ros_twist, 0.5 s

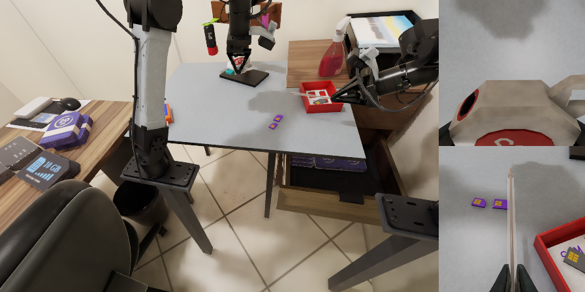R 284 -131 88, 14 84 -53, 99 -17 -1, 7. L 349 154 152, -1 8 -100, -98 -19 -1, 72. Camera -241 4 438, 62 29 -73, 28 -95 -14

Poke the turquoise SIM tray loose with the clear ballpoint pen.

right_twist: {linear: {x: -0.012, y: -0.002, z: -0.004}, angular: {x: 0.01, y: 0.01, z: -0.02}}
right_gripper: {position: 0.000}
left_twist: {linear: {x: -0.001, y: 0.006, z: -0.001}, angular: {x: 0.00, y: 0.01, z: 0.04}}
left_gripper: {position: 0.031}
